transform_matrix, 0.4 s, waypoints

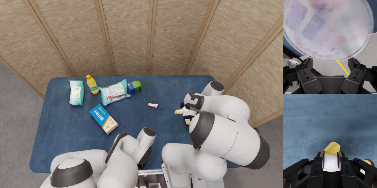R 323 -428 127, 0 0 -100, -100 3 0, 23. L 5 34 60, -40 33 -85, -50 -86 -10, 70. Camera -101 -17 1158, 49 -3 -87, -5 -100 1
right matrix: -0.025 -1.000 0.002 0.323 -1.000 0.025 0.000 -0.428 0.000 -0.002 -1.000 0.127; gripper: 0.023
left matrix: 0.770 -0.498 -0.399 0.005 -0.385 -0.861 0.332 0.034 -0.509 -0.102 -0.855 0.060; gripper: 0.070

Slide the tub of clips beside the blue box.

right matrix: -0.029 -1.000 0.006 0.324 -1.000 0.029 -0.003 -0.428 0.003 -0.006 -1.000 0.127; gripper: 0.000
left matrix: 0.774 -0.498 -0.392 0.017 -0.382 -0.860 0.338 0.029 -0.505 -0.111 -0.856 0.059
